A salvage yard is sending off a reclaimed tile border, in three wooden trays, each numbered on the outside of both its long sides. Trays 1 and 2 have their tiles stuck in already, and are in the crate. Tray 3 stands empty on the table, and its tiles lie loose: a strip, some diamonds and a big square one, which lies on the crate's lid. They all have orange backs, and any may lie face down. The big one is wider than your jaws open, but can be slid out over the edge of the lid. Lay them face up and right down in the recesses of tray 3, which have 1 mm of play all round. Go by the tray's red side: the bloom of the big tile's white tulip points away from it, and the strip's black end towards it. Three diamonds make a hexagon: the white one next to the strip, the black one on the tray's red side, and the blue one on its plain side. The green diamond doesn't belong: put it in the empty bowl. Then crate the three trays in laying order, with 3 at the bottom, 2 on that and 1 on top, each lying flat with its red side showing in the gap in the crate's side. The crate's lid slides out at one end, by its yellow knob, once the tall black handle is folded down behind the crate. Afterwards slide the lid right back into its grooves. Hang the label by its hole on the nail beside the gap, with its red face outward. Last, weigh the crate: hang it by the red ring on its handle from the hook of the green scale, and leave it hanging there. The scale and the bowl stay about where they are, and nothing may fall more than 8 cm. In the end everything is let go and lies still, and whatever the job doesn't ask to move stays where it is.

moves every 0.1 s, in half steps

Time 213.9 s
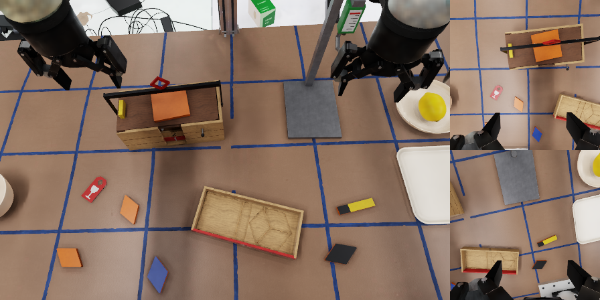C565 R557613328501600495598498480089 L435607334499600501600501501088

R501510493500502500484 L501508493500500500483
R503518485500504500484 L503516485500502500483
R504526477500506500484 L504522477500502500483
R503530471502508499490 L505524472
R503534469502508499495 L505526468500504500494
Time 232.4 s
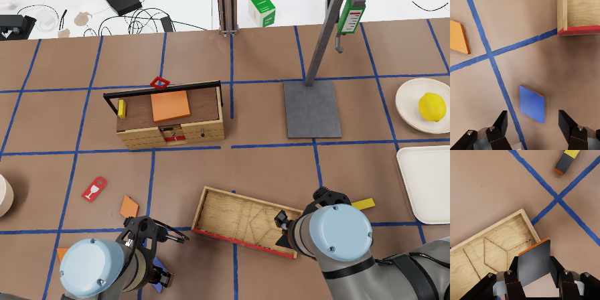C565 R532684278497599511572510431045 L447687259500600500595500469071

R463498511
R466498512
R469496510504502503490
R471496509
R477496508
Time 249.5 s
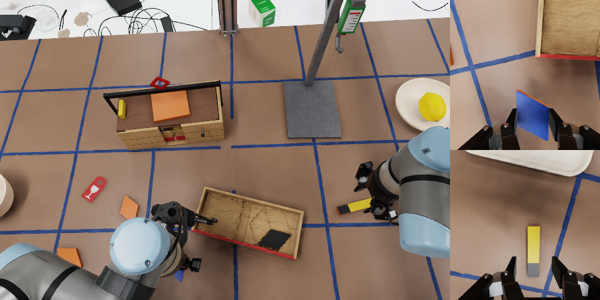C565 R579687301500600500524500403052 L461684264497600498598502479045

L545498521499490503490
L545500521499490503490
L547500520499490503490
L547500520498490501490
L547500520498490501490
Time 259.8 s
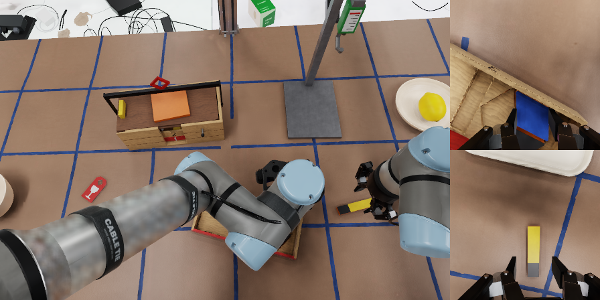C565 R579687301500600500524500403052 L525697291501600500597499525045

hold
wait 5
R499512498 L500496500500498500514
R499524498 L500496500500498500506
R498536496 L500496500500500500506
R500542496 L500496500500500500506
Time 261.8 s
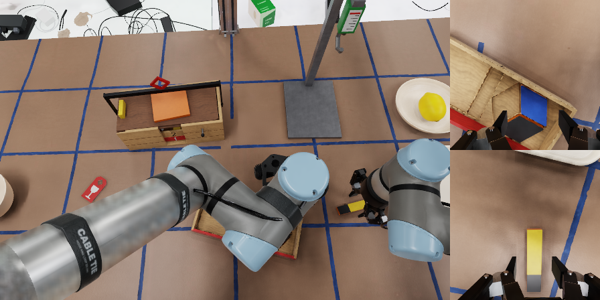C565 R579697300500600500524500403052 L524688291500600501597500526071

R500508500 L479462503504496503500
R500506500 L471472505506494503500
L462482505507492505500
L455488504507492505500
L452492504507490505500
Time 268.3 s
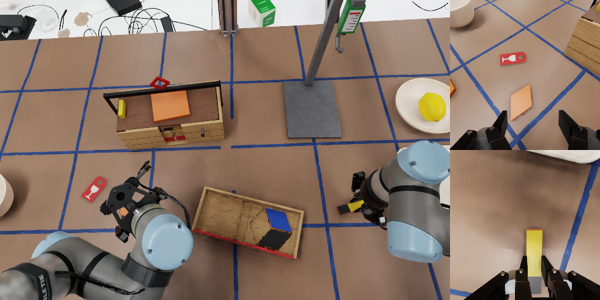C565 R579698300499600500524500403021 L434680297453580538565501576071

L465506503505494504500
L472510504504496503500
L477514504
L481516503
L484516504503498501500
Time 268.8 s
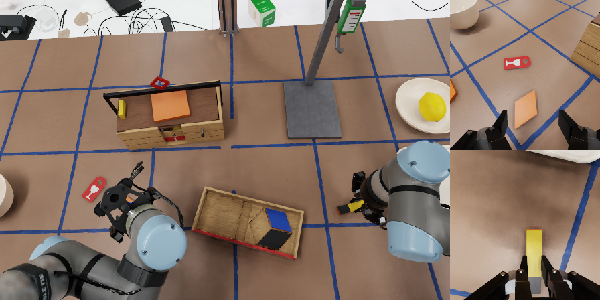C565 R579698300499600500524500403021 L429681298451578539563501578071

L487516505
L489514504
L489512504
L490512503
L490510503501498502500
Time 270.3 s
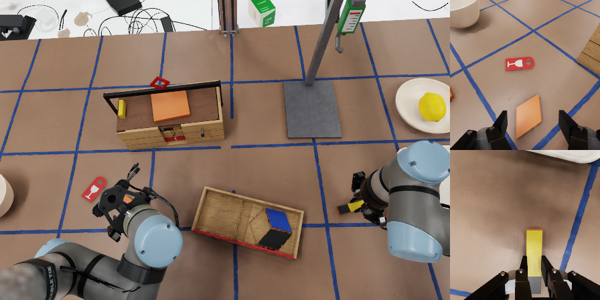C565 R579698300499600500524500403021 L425686299450577539562500579071

L494508501501500502500
L496508502
L496506502
L498504501
hold
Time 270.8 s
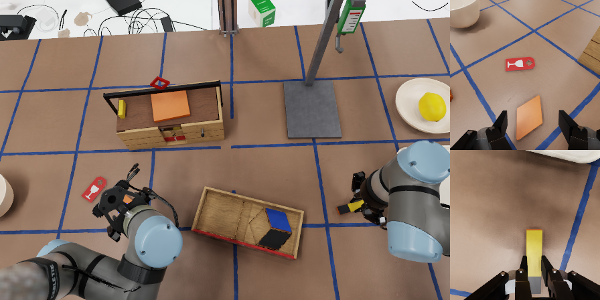C565 R579698300499600500524500403021 L424687299449577539562500579071

hold
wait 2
R500488500
R500476500
R500464500
R498454501
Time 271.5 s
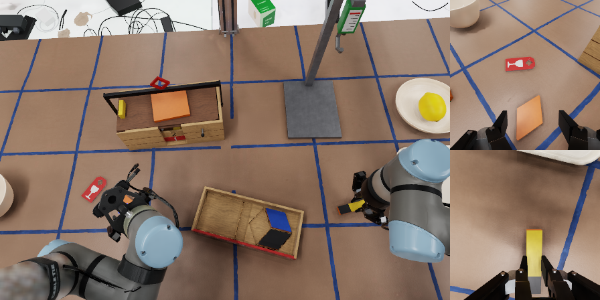C565 R579697300499600500524500403021 L425687299449577539562500579071

R498452501
R498450501502498499490
R498450501
R488456500499494498490
R478462498499490498490
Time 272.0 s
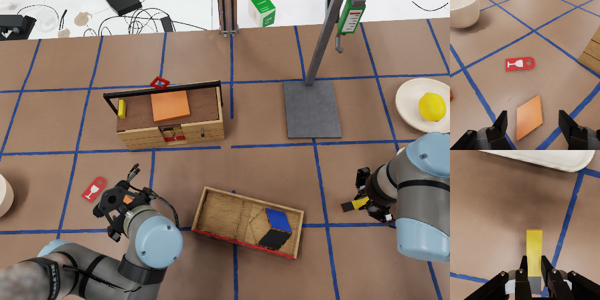C565 R578690300500600500524500403021 L425687299449577539562501579071

R469468497498486496490
R461470496498484496490
R459472495498482496490
R467478498499486498490
R464484497497486499490
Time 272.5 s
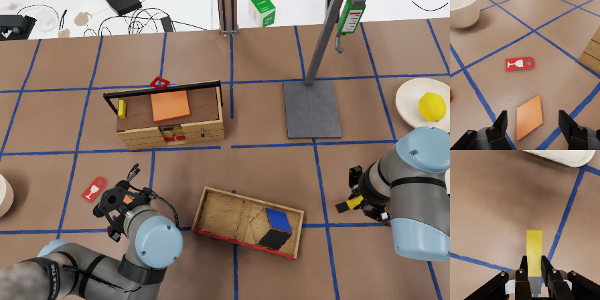C565 R573685299501600499531499405021 L425687299449577539562501579071

R462490498497484499490
R457494496497484499490
R454496495497482499490
R451498495496480497490
R451498495496480497490
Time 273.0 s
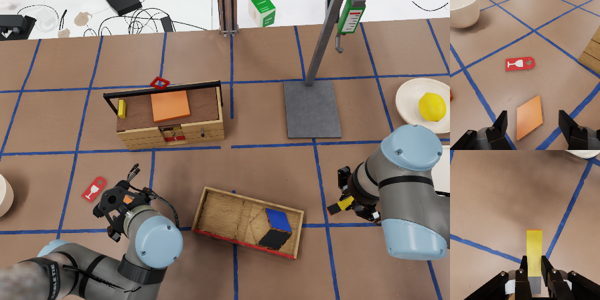C565 R567684298501600498539497408021 L425687299449577539562501579071

R459498495499482498490
R459498495499482498490
R459498495499482498490
R456498494496482497490
R453498494496482497490
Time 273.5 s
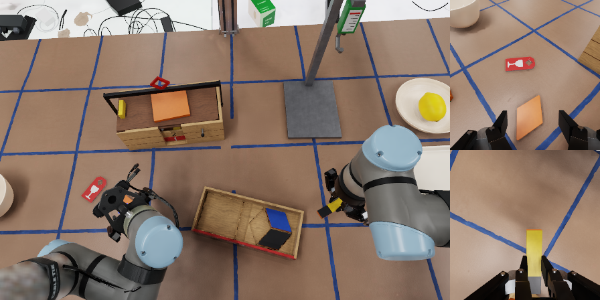C565 R560684297503600497548496412021 L425687299449577539562501579071

R451498495496480497490
R450498496496480497490
R457498496497482499490
R457498496497482499490
R456498494497482499490
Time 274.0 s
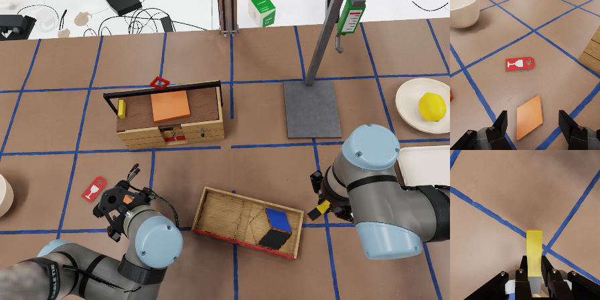C565 R553684296504600495556494417021 L425687299449577539562501579071

R456498494497482499490
R453498494496482497490
R451498495498480496490
R451498495498480496490
R459498495499482498490
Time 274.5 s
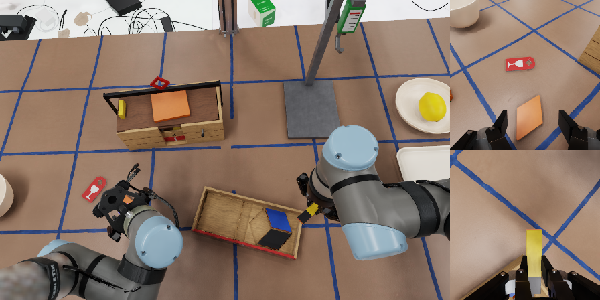C565 R546684296506600494564492423021 L425687299449577539562501579071

R459498495497482499490
R456498494497482499490
R454498495496482497490
R451498495496482497490
R451498495496480497490
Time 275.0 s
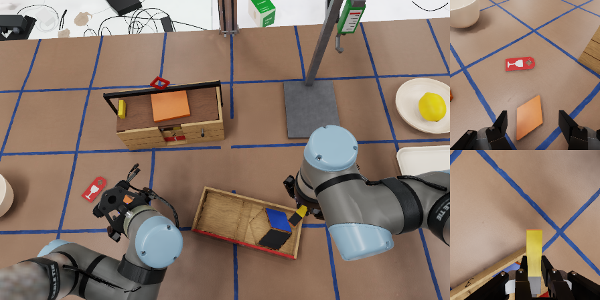C565 R540683295507600493570490430021 L425687299449577539562501579071

R451498495496480497490
R459500495497482499490
R458500493499482498490
R456498494499482498490
R454498495499482498490
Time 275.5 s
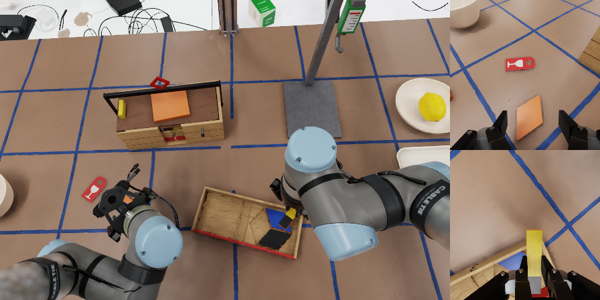C565 R533683294509599493577489437021 L425687299449577539562501579071

R451498495496482497490
R451498495496480497490
R451498495496480497490
R459498495497482499490
R457498496497482499490
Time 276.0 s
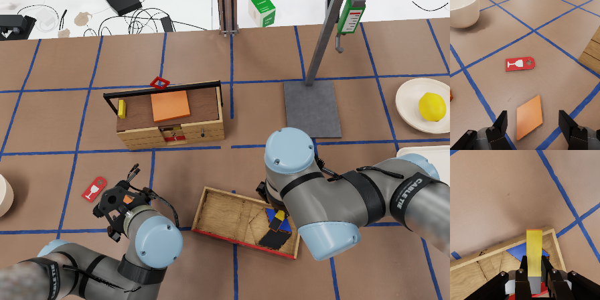C565 R526683293510599492582487445021 L425687299449577539562501579071

R456498494497482499490
R454498495497482499490
R451498495496482497490
R451498495496480497490
R451498495498480496490
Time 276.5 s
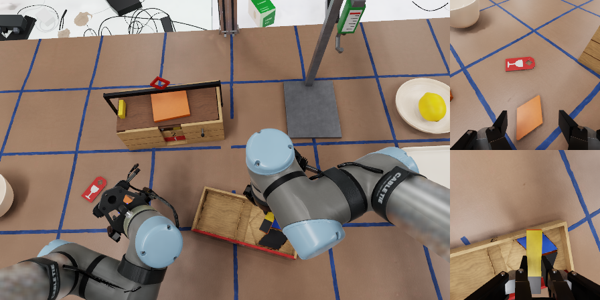C565 R519683292512599491587485453021 L425687299449577539562501579071

R459500495499482498490
R458500493499482498490
R459500495497484499490
R456500494497484499490
R459500495496484497490
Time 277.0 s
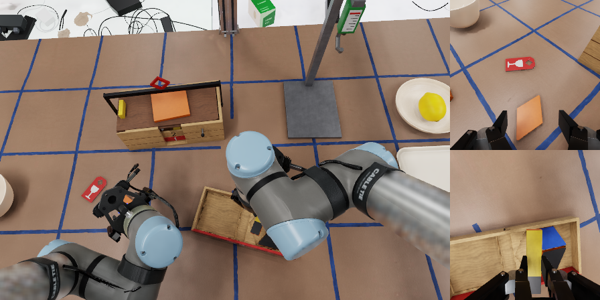C565 R513683291513599491591484461021 L425687299449577539562501579071

R460500494497484499490
R464498497499486498490
R467498498499486498490
R471498497499488498490
R473500496499488498490
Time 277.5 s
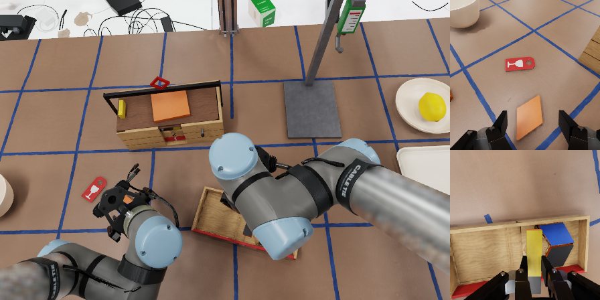C565 R508683291515599491593483467021 L425687299449577539562501579071

R477500496499490498490
R480504497499492498490
R486506499499494498490
R488510500
R491510500
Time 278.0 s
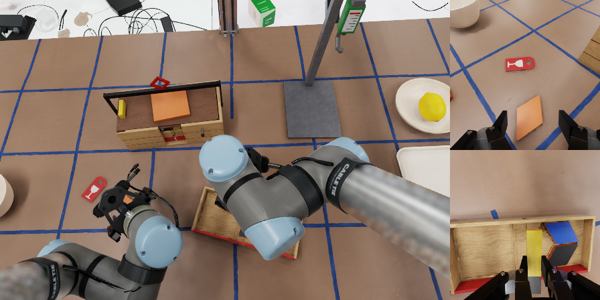C565 R505683290516598491594482471021 L425687299449577539562501579071

R491512500500496500490
R491510500
R493510499
R494508501
R496508500
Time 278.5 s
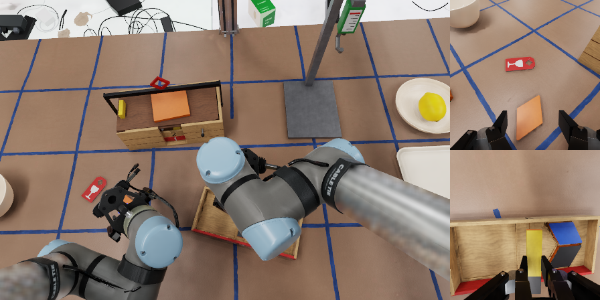C565 R504685290516598492594482472021 L425687299449577539562501579071

R496508500
R496508500498498501490
R495508498
R495508498
R495508498
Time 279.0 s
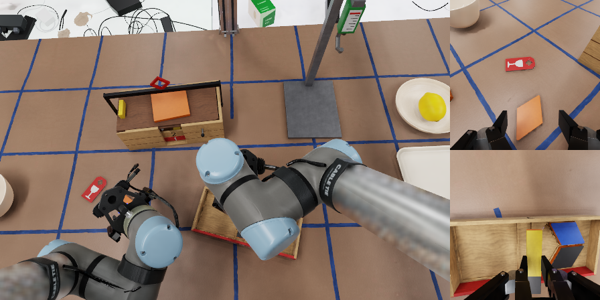C565 R504686290516598491595482473021 L425687299449577539562501579071

R494508501500498500490
R494508501
R494508501
R496506500
R496504500
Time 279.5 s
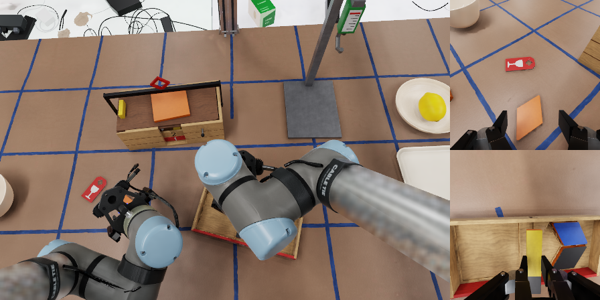C565 R503687290516598491595482473021 L425687299449577539562501579071

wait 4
R499508503500498500490
R501516502
R501524502502498499490
R501526502
R502528499
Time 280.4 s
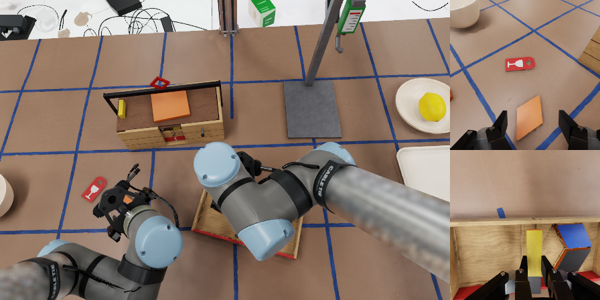C565 R503690291516598492595482474021 L425687299449577539562501579071

R502528499
R502526499
R502524499501498497490
R501522497
R501518497
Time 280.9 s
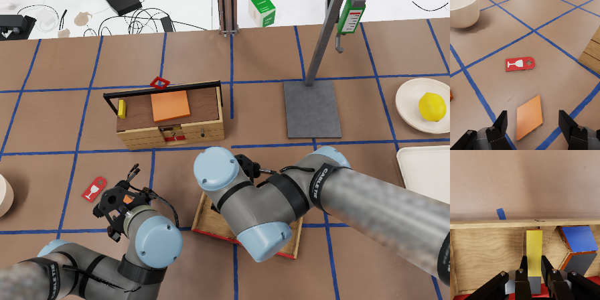C565 R503693291517598493595482475021 L425687299449577539562501579071

R501516497
R501514497
R502512499
R504512498
R504510498
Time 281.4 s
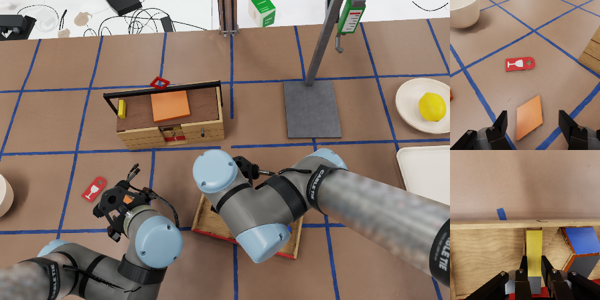C565 R502695291517598493595481475021 L425687299449577539562501579071

R504508498
R504506498
R502504499
R499502503
R498500505
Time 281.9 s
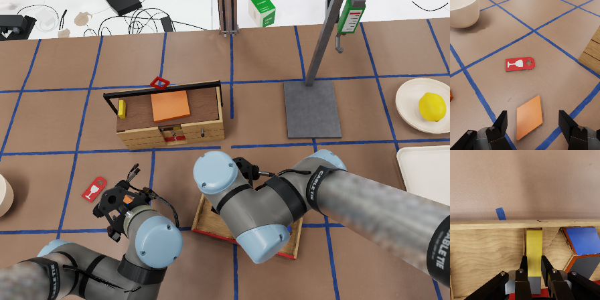C565 R503696290518598493595481475021 L425687299449577539562501579071

R497500506
R496498509
R497498506
R498500505504500507490
R497500504509500516490
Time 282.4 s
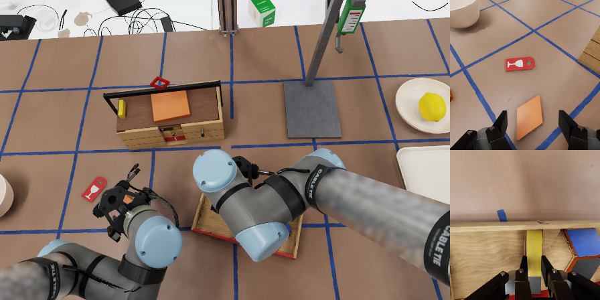C565 R502696291517598493595482475021 L425687299449577539562501579071

R499502503511500519490
R500500500513500525490
R500500500514500526490
R500500500513500525490
R500500500511500519490
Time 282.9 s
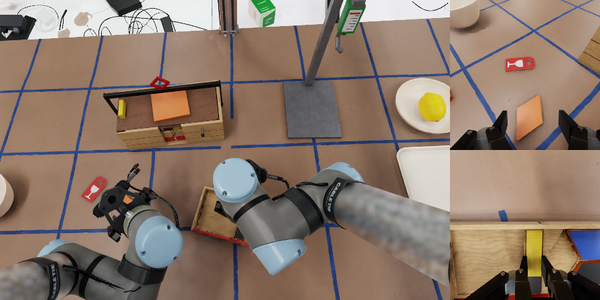C565 R502697291507600499596493474021 L425687299449577539562501579071

R500500500507500512490
R500498500504500507490
hold
hold
hold
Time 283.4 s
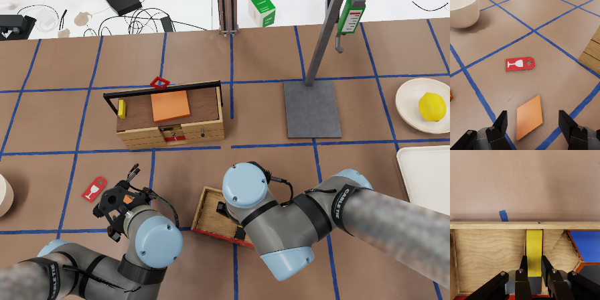C565 R503697291502600502597499474021 L425687299449577539562501579071

hold
hold
R498498501500500500514 L496510500500498500500
R498498501500500500507 L492522502
R500500500500500500507 L489532504
R499500503500500500507 L487540505502496499500
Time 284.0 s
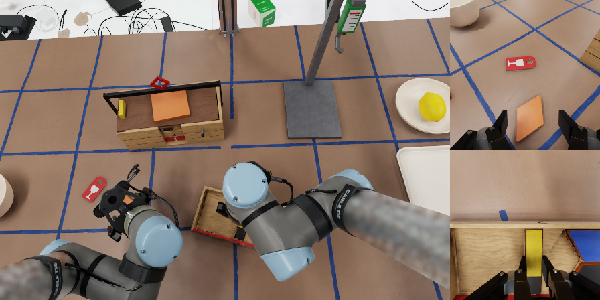C565 R503697291501600501597499474024 L424688300449577539561501579071

R499500503500500500505 L489536504
R499488503 L489534504
R500480500 L490532503
R500470500 L490530503
R500470500 L492526502
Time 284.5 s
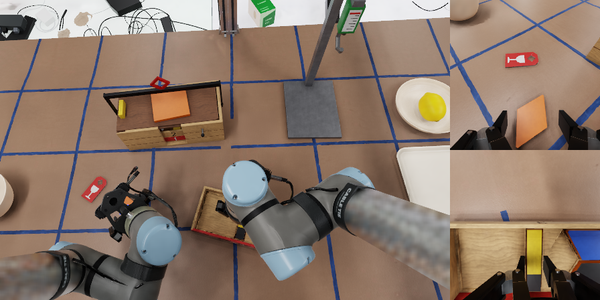C565 R502695291501600501597499474028 L422694300449577539560500580071

R500468500500500500518 L494520501
R500470500500500500518 L496514502
R500472500500500500518 L498510501
R500474500500500500518 L498506501
R502476499500500500506 L498506501
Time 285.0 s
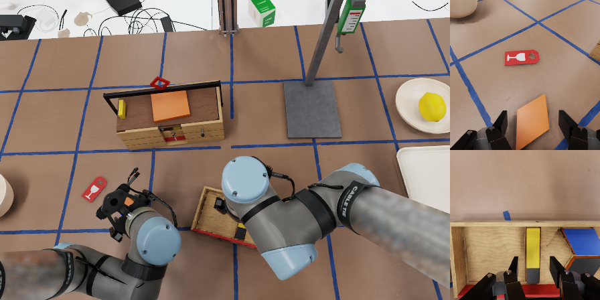C565 R502691292501600501597499474046 L422696301449577539560500580071

R502478499 L498504501
R502478499 L498504501
R500480500
R500482500
R500484500 L500504500
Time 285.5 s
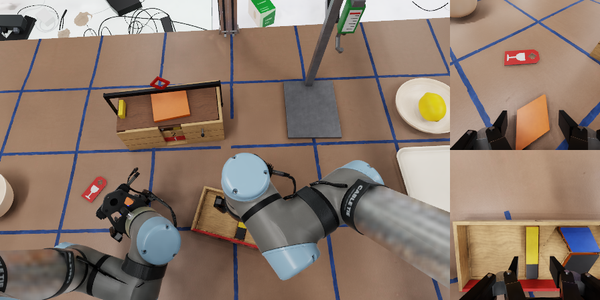C565 R502687292501600501597499474046 L421696301449577539560500580071

R500486500
R499488498
R499490498
R499490498 L498502501
R499492498
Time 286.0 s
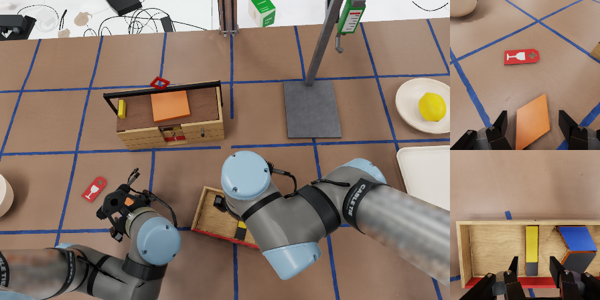C565 R502686292501600501597499474046 L421697301449577539560500580071

R499492498
R500492500
R500492500
R500492500
R500492500 L500502500
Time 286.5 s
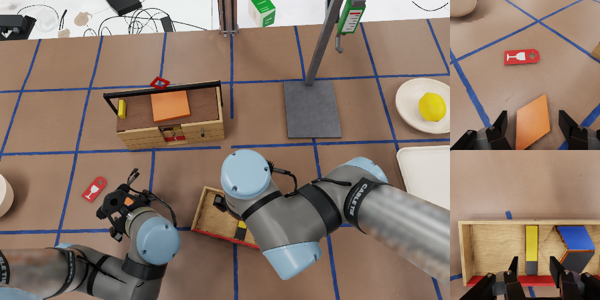C565 R502684292501600501597499474046 L421697301449577539560500580071

R499492498
R501492497
R501494497
L500502500
L500502500500498500460
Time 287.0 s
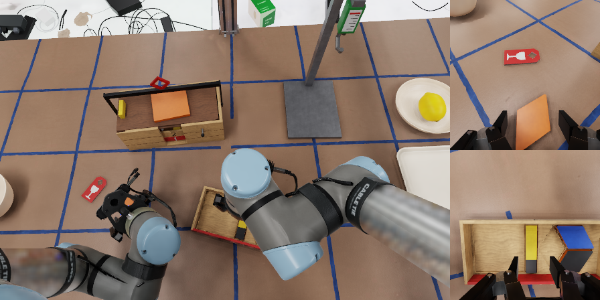C565 R503683291501600501597499474046 L421697301449577539560500580071

L500502500500498500460
L500500500500498500460
hold
L500500500500500500460
L500500500500500500460
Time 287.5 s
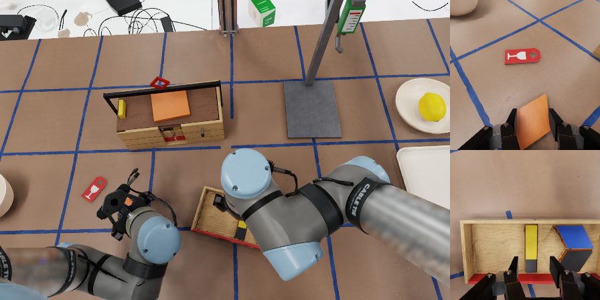C565 R502683291501600502597499474046 L421698301448577538560500580046

L500500500500500500460
L500500500500500500460
hold
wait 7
R500498504500500504526 L501488502
R501494506502498508526 L501476502
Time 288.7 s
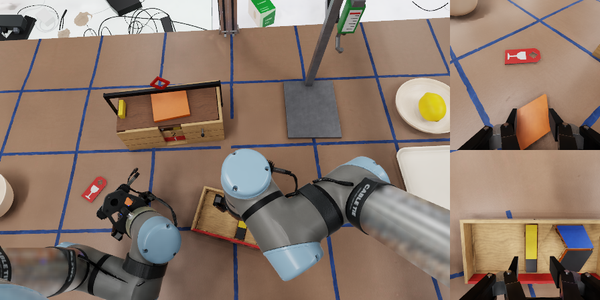C565 R502683291501600502597499474046 L421698301448577538560500580046

R504492507502496512526 L503464501
R505488509503496514526 L503456501499500498490
R505488509503494514513 L503452501
R505488509504494516500 L503450501
R504490507502496512500 L503458501
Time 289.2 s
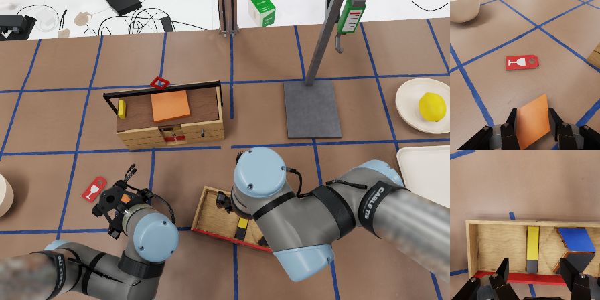C565 R503682292495600503597506476072 L421692301449577538560500580046

R505488509503494514500 L510460501501500493490
R506486511504494516500 L518464504502502487490
R506484511506494519500 L525464504504502482490
R507482512505492522500 L529464507502502478490
R506484511506494519500 L525470504501502481490
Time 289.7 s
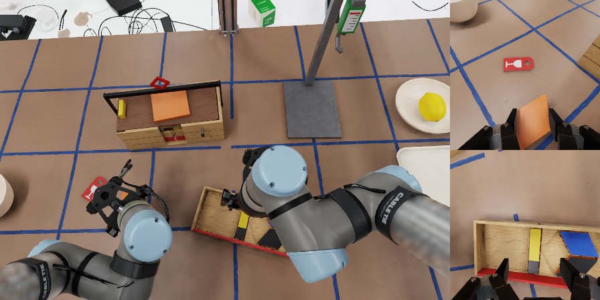C565 R504680294485599505597515480072 L424686301454580539560495580046

R506484511506494519500 L530474504502500478490
R507484512506494519500 L535478506503500476490
R507482512505492522500 L541480507503500471490
R507482512505492522500 L545482507503500469490
R506484511505494518500 L535486506502502474490
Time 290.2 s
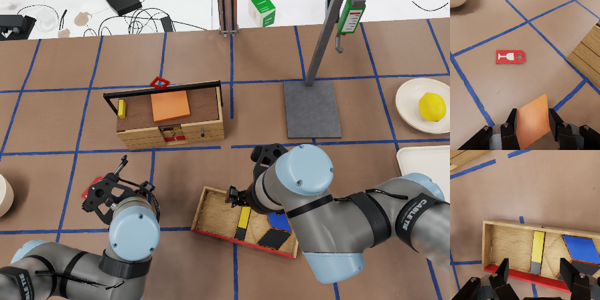C565 R504678295474596506595526484072 L430682302465585540559487579046

R506484511505494518500 L536486508502502474490
R504484511506494519500 L538486507502502474490
R505482513505492522500 L542486507503502471490
R507480512506492524500 L544484506502502470490
R508480514506492524500 L545484507503500469490
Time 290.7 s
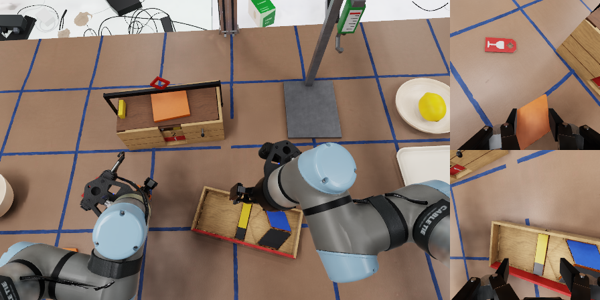C565 R505675297464593508592537488072 L436680303478588541558477579046

R508480514506492524500 L547484506502500467490
R508480514506492524500 L547484506502500467490
R508480514506492524500 L547484506502502467490
R508478514507490526500 L547482506502502467490
R508478514507490526500 L547482506502502467490
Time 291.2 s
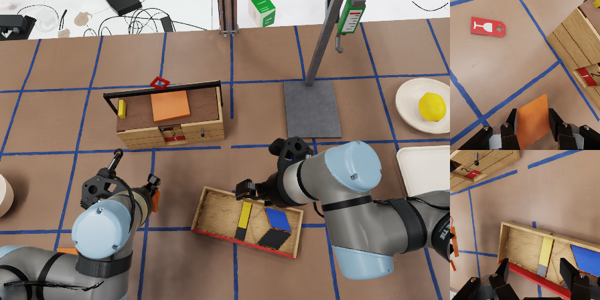C565 R506672299452587509587548493072 L443678304494590543553467578046

R508478514507490526500 L548482508502502467490
R508478514507492526500 L547482506502500467490
R508478514507492526500 L547484506502500467490
R508478514507492526500 L547482506502500467490
R508478514507492526500 L548482508502502467490
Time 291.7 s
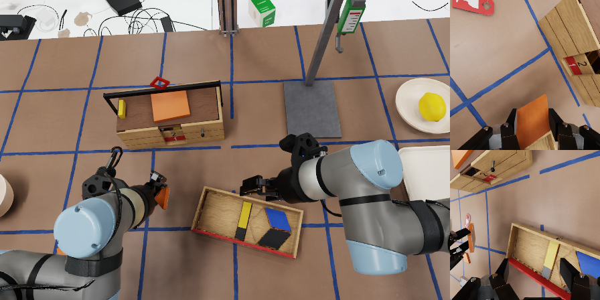C565 R507669301441580509580560499072 L450675305510589544547457577046

R508480514506492524500 L548482508503502469490
R508480514506492524500 L548482508503502469490
R509480513506492524500 L548482508503502469490
R509480513506492524500 L548482508502500467490
R508480511506492524500 L547482506502500467490
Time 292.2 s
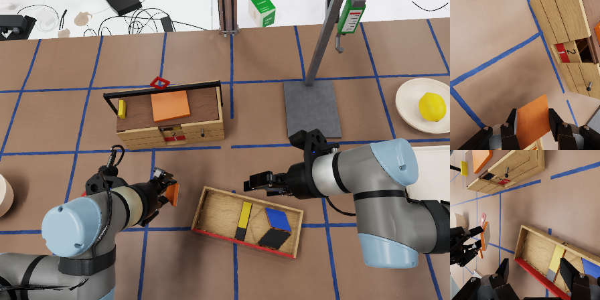C565 R508666303431572509572569505072 L457673306525586545540449576046

R508480511506492524500 L547482506502500467490
R507480512507492526500 L547482506502502467490
R508480514505492527500 L547482506502502467490
R508480514505492527500 L547482506502502467490
R508480514504492525500 L548482508502502467490
